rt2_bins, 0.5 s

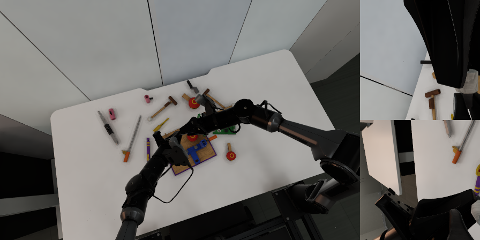R 350 40 258, 11 83 -54, -7 -54 -84, 42. L 350 73 240, 59 -68 -44, -76 -28 -58, 8. Camera 197 119 916, 29 -10 -95, -33 -94 0

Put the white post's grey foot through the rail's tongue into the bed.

0 128 128 128 128 128 129 255 128 128 128 128 128 128 255
